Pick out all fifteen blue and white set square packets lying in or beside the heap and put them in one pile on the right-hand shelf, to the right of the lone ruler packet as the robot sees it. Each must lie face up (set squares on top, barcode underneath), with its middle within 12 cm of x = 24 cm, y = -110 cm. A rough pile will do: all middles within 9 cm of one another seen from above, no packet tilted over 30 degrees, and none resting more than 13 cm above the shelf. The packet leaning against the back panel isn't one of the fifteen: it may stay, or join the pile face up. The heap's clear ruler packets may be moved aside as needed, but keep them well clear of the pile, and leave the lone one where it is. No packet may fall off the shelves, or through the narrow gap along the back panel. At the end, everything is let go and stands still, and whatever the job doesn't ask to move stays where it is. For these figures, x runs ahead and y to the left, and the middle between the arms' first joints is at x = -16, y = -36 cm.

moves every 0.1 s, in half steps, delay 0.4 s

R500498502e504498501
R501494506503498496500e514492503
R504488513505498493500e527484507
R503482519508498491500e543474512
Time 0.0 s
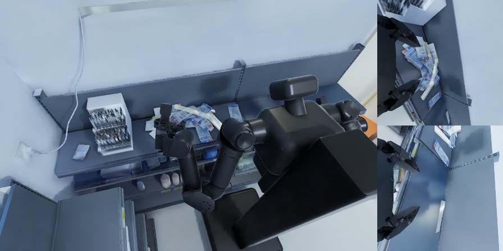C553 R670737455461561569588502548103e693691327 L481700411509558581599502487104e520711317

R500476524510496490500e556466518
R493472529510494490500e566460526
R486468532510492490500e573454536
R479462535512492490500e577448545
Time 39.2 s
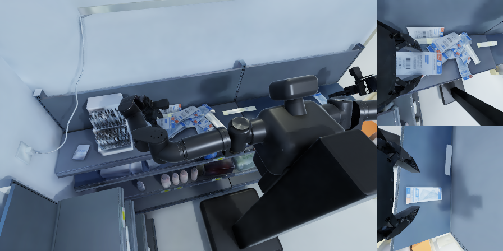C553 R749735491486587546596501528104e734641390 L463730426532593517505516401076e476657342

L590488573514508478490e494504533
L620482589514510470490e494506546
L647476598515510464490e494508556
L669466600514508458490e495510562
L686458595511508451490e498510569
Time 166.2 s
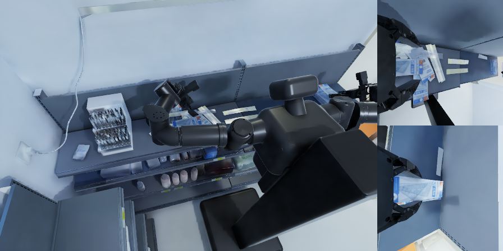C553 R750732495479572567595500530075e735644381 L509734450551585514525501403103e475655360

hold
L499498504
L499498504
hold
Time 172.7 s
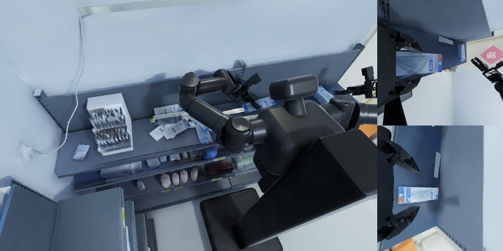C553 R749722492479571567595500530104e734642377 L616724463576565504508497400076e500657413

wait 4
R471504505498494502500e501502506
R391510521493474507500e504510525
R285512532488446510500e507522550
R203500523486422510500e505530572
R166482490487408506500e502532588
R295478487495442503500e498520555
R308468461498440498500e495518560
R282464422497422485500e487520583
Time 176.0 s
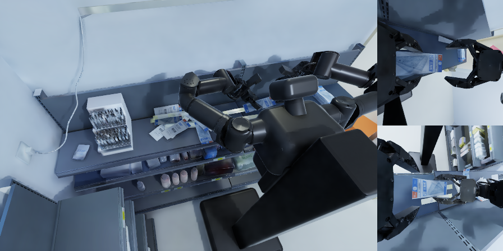C553 R628715465453588496490499599104e725654422 L616724463576565504508496400076e500657413

R482520497
R480522496
R482520497
R484518497
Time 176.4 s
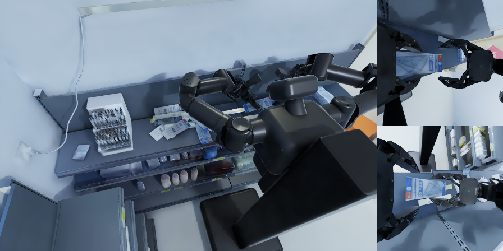C553 R624719464453588496489499599104e723656425 L616724463576565504508496400076e500657413

R486516499
R492512499498500500460
R500508500498502500460
R502504500500502500464
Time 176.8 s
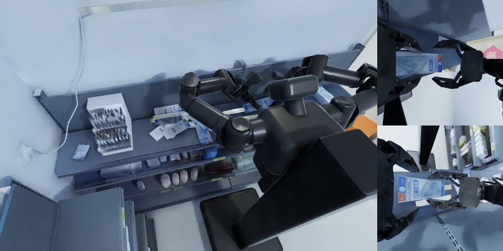C553 R620723464453588496489499599104e721657428 L616724463576565504508496400076e500657413

R502504500500500500480
R502502502500500500488
R502502502500500500488
R502502500500500500488
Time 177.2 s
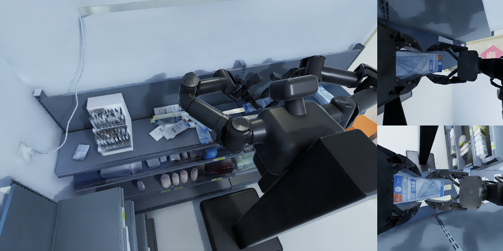C553 R619724463453588496489499599076e720658429 L616724463576565504508496400076e500657413

hold
L500498498500500500528
L500496498500500500528
L498496500500500500523
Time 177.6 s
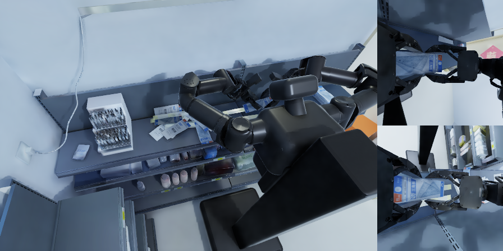C553 R619724463453588496489499599076e720658429 L616724463576565504509497400076e500657413

L496496501500500502510
R521482506 L486470499
R545464512 L478442498
R563446522 L469416501
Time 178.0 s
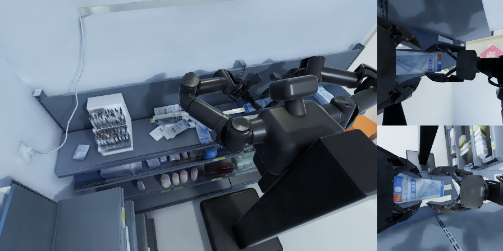C553 R619725463453588496489499599076e721657427 L616723463576565504508496400102e500656413

R573438523 L465404500
R545460520 L475438506
R514484513 L488478508
R498496502 L496502501
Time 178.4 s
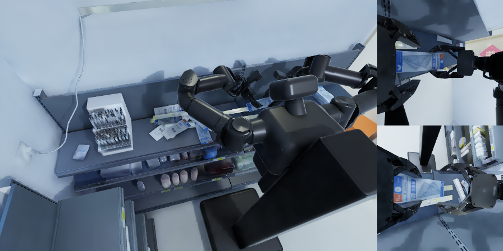C553 R627719464453588494488501599076e724656424 L613714461576565502508495400103e498652411

L496504501
L496504501
L496504501
L496502501
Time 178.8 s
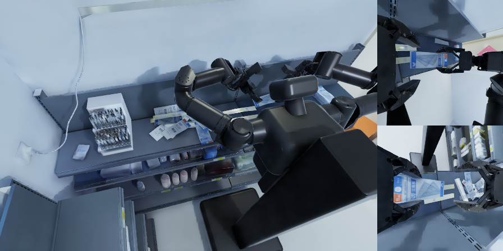C553 R633715467453588496490500599076e727653418 L611706461576565503508496400103e496647409

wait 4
R507504507498506502490e503500492
R531514528495518507490e513496474
R572530560494536513490e524494445
R624544588492558519490e531490420
R677554601494576521490e532490400
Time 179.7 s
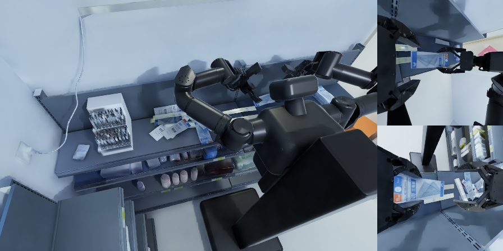C553 R633714467453588496490500600076e728653416 L610706461576565504508496400103e495647409

R738560600500588520490e529488387
R792558584509598518490e520488378
R696540538505562507490e510494425
R714538507506562503490e503494427
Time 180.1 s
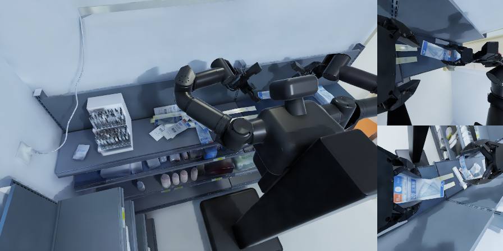C553 R660722486441579517533504594076e733651401 L610706461576565504508496400103e495647409

R769524494516576503490e498494412
R723530480507560497490e498494433
R685520456507548497490e494496444
R684508452511548496490e492498444
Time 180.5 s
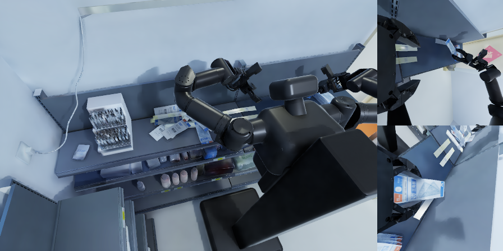C553 R706728496453572551575502566076e735650384 L610706461576565504508496400103e495647409

R676516440505546493490e493496450
R564506471502518498490e496498479
R510504492
hold
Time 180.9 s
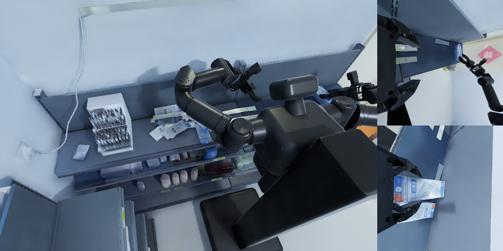C553 R744731489475569568593497537076e735649374 L610706461576565504508496400103e495647409

hold
hold
hold
hold
